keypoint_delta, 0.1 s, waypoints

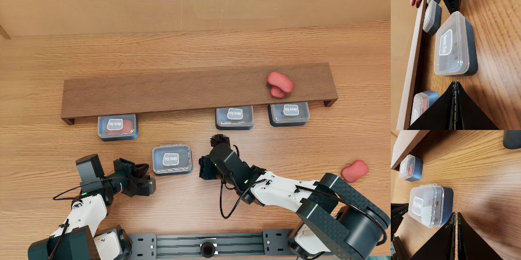R 16 873 223, -54 73 42, 83 54 14, 0. L -161 864 204, 58 60 55, 2 66 -75, 0. Camera 903, -1 94 35, 100 1 0

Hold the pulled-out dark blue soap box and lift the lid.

R500496501497497500496498501 L501501498501500499501500499
